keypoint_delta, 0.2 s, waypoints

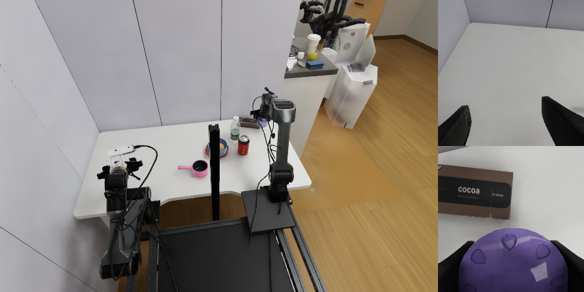R 270 862 1097, 4 93 36, 100 -1 -9, 70. L -396 704 600, -32 53 78, 92 -2 39, 73. Camera 963, 0 70 71, 100 0 0

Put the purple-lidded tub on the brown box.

R454497540522497492442499517 L500500500504500502496500498
